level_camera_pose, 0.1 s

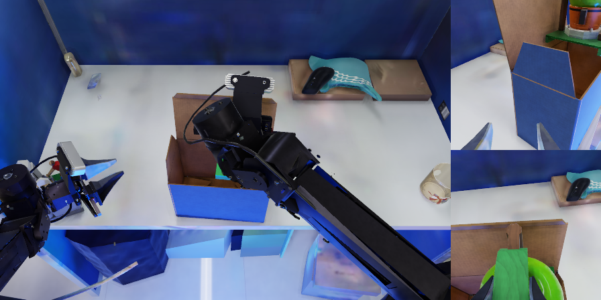R 39 512 429, 8 48 87, 100 1 -10, 22. L -234 644 399, 81 9 58, 58 -1 -81, 32. Camera 854, 0 82 57, 100 0 0
R510628357508548587600501490022 L442661350581509558558499419032

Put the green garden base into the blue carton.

R511628358509546588599500489000
